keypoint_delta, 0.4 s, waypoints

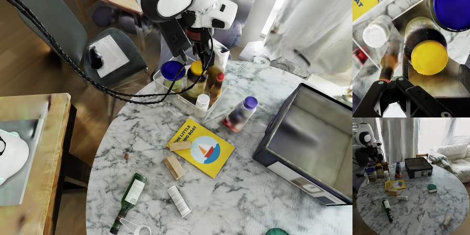R 83 475 451, 13 99 6, -36 -1 93, 71. Camera 661, 0 89 45, 100 0 0

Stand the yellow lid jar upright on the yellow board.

R500533498500499503499501493
